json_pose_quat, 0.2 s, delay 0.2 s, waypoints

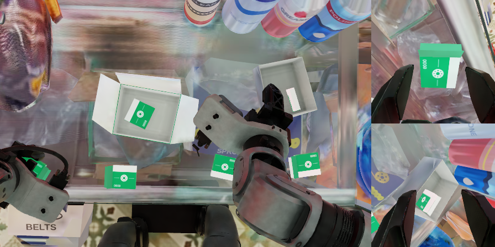R 342 -134 108, 61 -17 -78, 68 -39 62, 44. L 225 222 12, -2 -1 -100, -86 52 1, 55. Camera 301 3 699, 1 -5 -100, 3 -100 5
{"right": {"position": [0.342, -0.134, 0.108], "rotation": [0.245, 0.801, 0.496, 0.229], "gripper": 0.044}, "left": {"position": [0.225, 0.222, 0.012], "rotation": [0.009, 0.492, -0.871, 0.001], "gripper": 0.055}}

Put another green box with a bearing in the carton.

{"right": {"position": [0.311, -0.085, 0.114], "rotation": [0.219, 0.699, 0.616, 0.290]}, "left": {"position": [0.226, 0.223, 0.012], "rotation": [0.006, 0.496, -0.869, 0.001], "gripper": 0.027}}
